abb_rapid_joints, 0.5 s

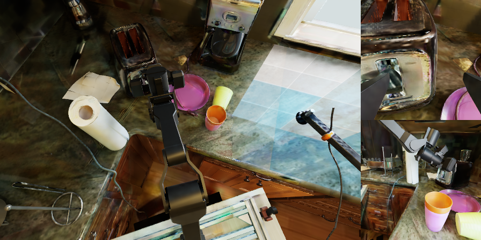R joints -4 121 83 12 0 0, 601 -36 150, 90 -5 -43, -5 -100 0, 85. Camera 149 2 758, 38 -11 -92, -29 -96 0
MoveAbsJ [-3.5,120.6,83.0,12.3,-0.4,-0.4], vmax, fine, tool0;
g_MoveTo 85.5;

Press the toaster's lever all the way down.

MoveAbsJ [-3.5,123.8,81.4,17.2,-0.3,0.0], vmax, fine, tool0;
g_MoveTo 86.0;
